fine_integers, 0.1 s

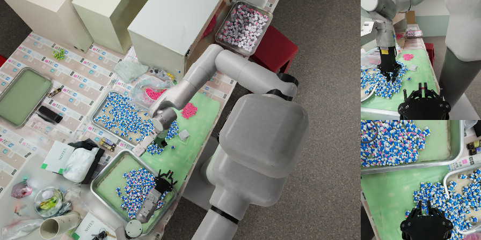R 336 68 58, 8 29 -95, 96 -27 -1, 15. L 211 161 121, -5 -96 -28, -100 5 0, 6. Camera 147 189 1106, 14 -26 -96, -88 -48 0
33581,6841,5819,-23396,-17647,-3550,1501,21086,16079,12112,13662,-14410,10294,581

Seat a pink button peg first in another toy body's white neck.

34241,9485,5149,-23886,-17753,-3127,1484,21086,16079,12112,13664,-14415,10293,242
